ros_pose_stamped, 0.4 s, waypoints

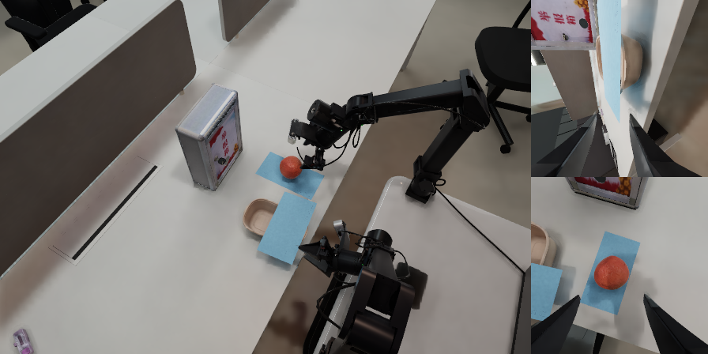R 344 -158 108, 42 19 -89, 40 -92 0, 88. L 189 98 75, 89 15 -43, -43 -6 -90, 47. Camera 104 419 956, 30 -44 -85, -83 -56 0
right_pose: {position: {x: 0.3438, y: -0.1581, z: 0.1077}, orientation: {x: -0.951, y: -0.198, z: -0.230, w: 0.049}}
right_gripper: {position: 0.0878}
left_pose: {position: {x: 0.1890, y: 0.0976, z: 0.0755}, orientation: {x: -0.642, y: 0.549, z: -0.343, w: 0.410}}
left_gripper: {position: 0.0469}

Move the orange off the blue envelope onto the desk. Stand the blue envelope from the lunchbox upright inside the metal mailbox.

right_pose: {position: {x: 0.3750, y: -0.1389, z: 0.0423}, orientation: {x: -0.951, y: -0.198, z: -0.231, w: 0.050}}
left_pose: {position: {x: 0.2279, y: 0.1103, z: 0.0585}, orientation: {x: -0.637, y: 0.554, z: -0.348, w: 0.408}}
left_gripper: {position: 0.0458}
